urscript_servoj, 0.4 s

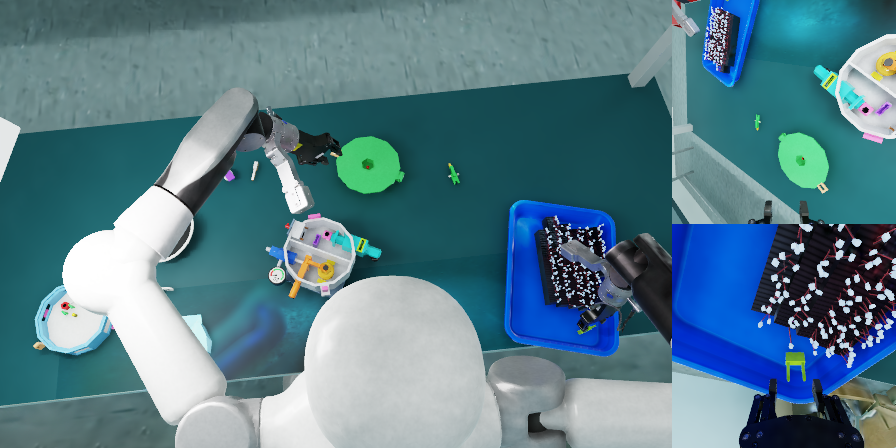R joints 32 104 -65 -102 50 64 38, 166 -545 78, -25 -8 -96, 32 -95 0, 42. L joints -106 30 106 -67 -10 -41 -49, 536 30 299, 13 -58 -80, -16 79 -59, 32. Camera 8 51 1260, 36 -2 -93, -9 -100 -1
servoj([0.5604, 1.8089, -1.1375, -1.7841, 0.8787, 1.1188, 0.6558]) # right
rq_move(100) # right
servoj([-1.8445, 0.5245, 1.8491, -1.1771, -0.1737, -0.7217, -0.8534]) # left
rq_move(137) # left

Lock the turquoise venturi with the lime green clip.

servoj([0.4754, 1.8060, -1.0872, -1.7725, 0.9332, 1.0884, 0.6071]) # right
rq_move(99) # right
rq_move(135) # left
